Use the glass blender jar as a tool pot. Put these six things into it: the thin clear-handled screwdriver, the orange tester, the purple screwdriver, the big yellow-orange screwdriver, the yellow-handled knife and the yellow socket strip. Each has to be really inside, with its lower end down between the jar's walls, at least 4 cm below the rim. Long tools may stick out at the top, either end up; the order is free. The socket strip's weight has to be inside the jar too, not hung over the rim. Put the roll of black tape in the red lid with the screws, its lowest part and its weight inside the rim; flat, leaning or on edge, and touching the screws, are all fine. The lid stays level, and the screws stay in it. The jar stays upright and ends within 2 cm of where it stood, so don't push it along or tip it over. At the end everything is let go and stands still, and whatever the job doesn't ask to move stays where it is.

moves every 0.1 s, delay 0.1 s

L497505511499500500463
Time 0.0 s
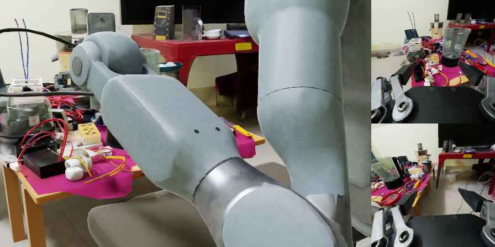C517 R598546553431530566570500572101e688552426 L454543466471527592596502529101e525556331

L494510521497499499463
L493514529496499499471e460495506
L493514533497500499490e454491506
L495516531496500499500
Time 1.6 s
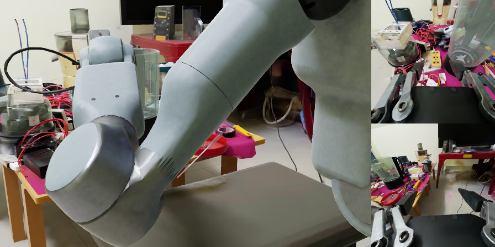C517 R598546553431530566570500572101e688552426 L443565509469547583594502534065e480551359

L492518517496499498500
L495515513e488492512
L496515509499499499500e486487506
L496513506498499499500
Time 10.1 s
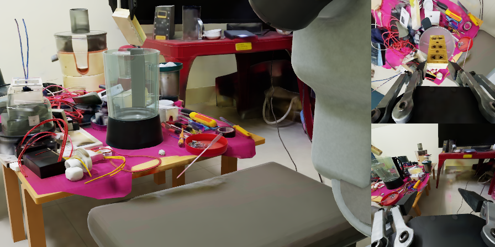C517 R598546553431530566570500572101e688552426 L462515529500598519588509454049e495429432

L497535504494503501490
L496536505494503501490
L498525504496502501490
L499525505496503501490
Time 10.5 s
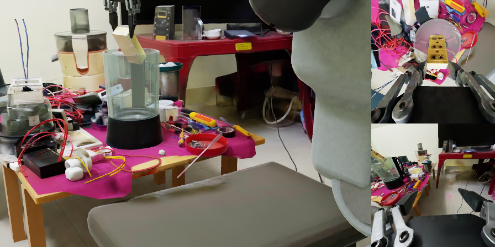C517 R598546553431530566570500572101e688552426 L462528530500599511586506450049e495435440

L497529507496503502490
L499526505496502501490
L499526504496502501490e494519514
L498528507496503501490e493523516
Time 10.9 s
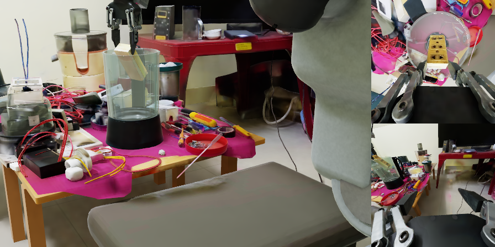C517 R598546553431530566570500572101e688552426 L461537532497600506584506446049e495442446

L503525506497503499490
L502524505497502500490
L500522505497502501490
L501526503496503501490
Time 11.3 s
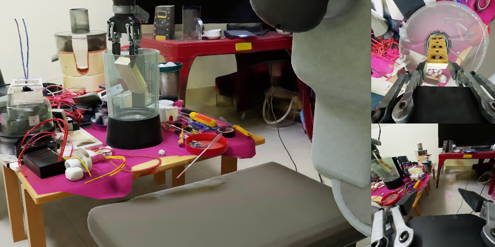C517 R598546553431530566570500572101e688552426 L462548534498600501582502443049e493448451

L499515501
L499510501e495509502
L499510501499501501490e495509502
L502513501
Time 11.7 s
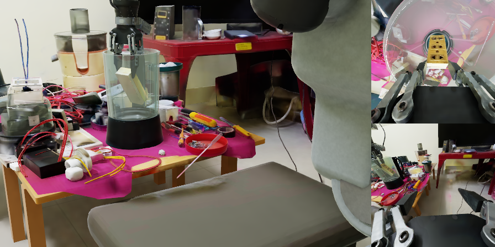C517 R598546553431530566570500572101e688552426 L461554534496600498581502442049e493453454

L502511501
L501508501499501500490
L501508501
L500508501
